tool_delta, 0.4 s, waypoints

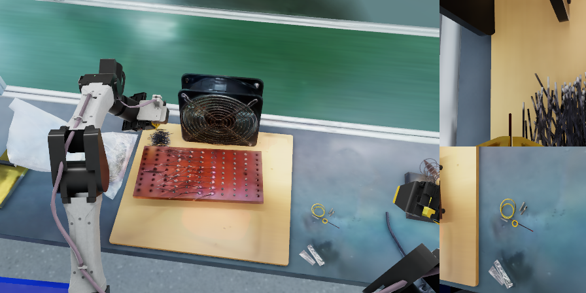R 391 742 346, -39 76 52, 85 52 -11, 94. L -177 915 682, 59 79 19, -12 32 -94, 0. Camera 968, 0 84 55, 100 0 0

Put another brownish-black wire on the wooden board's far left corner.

R500500500 L497497517499506502500
